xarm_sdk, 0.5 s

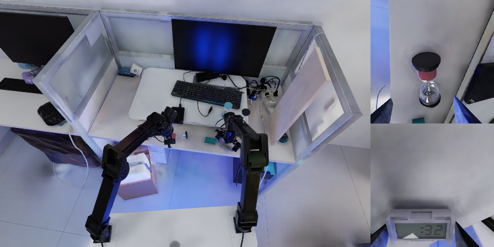R 397 -308 15, -1 0 -100, -72 -69 1, 68. L 451 -3 91, 33 -15 -93, 95 4 32, 65. Camera -103 -49 989, 57 -3 -82, -6 -100 0
right.set_servo_cartesian([397.1, -308.4, 14.6, 179.4, 0.3, -46.2])
right.set_gripper_position(662)
left.set_servo_cartesian([450.5, -3.0, 91.0, 160.8, 8.9, 89.2])
left.set_gripper_position(631)

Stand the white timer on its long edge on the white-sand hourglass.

right.set_servo_cartesian([397.9, -311.0, 50.5, 180.5, -4.0, -45.0])
right.set_gripper_position(461)
left.set_servo_cartesian([450.4, -3.1, 90.8, 160.7, 9.0, 89.2])
left.set_gripper_position(620)
